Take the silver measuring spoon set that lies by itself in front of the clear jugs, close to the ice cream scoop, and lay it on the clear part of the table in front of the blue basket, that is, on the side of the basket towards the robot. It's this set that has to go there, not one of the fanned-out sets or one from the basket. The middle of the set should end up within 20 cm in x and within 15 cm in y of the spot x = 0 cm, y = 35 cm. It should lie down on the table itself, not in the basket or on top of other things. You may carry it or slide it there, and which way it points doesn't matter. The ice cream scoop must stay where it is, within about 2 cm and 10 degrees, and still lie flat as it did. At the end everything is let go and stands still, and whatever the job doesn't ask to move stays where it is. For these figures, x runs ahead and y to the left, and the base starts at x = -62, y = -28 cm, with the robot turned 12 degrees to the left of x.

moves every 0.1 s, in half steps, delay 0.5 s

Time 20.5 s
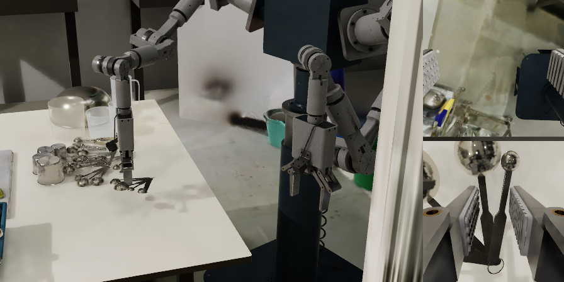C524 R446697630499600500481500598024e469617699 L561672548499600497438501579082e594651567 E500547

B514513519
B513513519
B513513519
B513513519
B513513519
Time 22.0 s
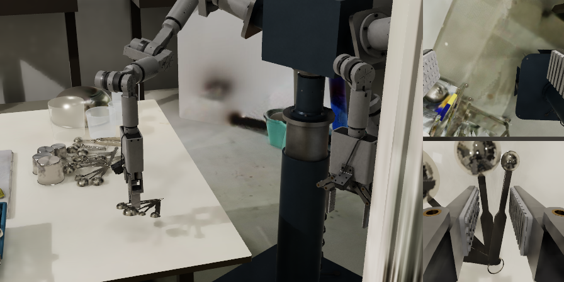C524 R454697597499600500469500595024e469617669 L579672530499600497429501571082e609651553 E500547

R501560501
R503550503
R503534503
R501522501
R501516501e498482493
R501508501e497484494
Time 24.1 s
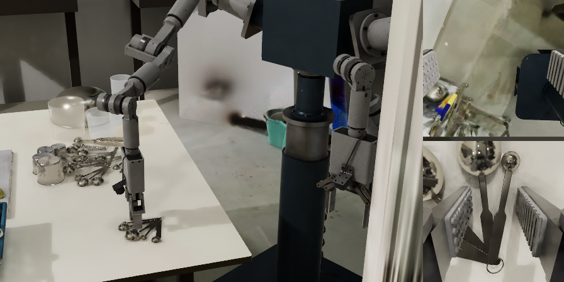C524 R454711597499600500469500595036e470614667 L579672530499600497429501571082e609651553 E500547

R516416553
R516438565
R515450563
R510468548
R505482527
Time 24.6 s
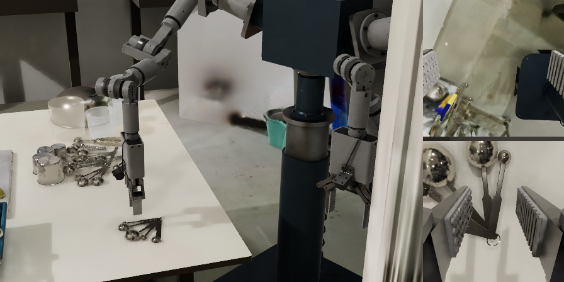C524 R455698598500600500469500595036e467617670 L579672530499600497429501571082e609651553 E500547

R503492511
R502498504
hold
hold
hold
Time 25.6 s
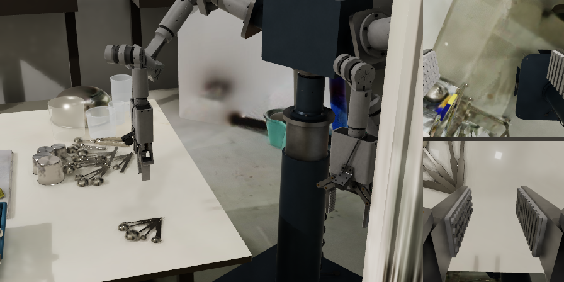C524 R460683613499600500469500595036e461628681 L579672530499600497429501571082e609651553 E500547

hold
hold
hold
hold
hold
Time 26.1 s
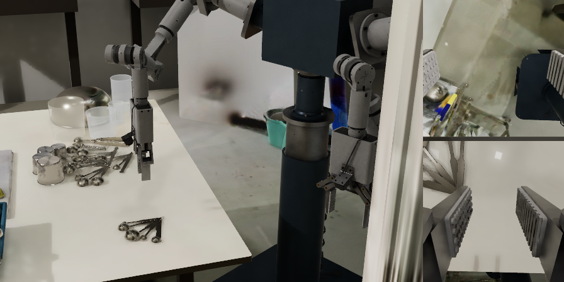C524 R460683613499600500469500595036e460628681 L579672530499600497429501571082e609651553 E500547

done
